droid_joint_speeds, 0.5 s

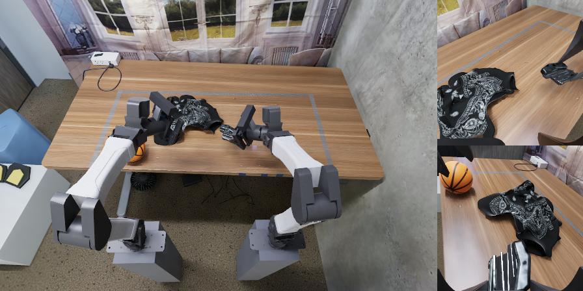R joints 7 83 53 -8 -46 -41, 364 -107 134, 46 77 -44, 89 -43 18, 53. L joints -11 73 61 -21 27 21, 350 120 197, 64 -58 -49, -70 -72 -6, 74. Camera -187 -11 887, 56 -3 -83, -2 -100 3

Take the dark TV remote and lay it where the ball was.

[-0.23, -0.16, -0.49, 0.65, 0.18, 0.29, 0.46, -0.18, -0.15, -0.19, 0.09, -0.72, -0.52, 0.00]
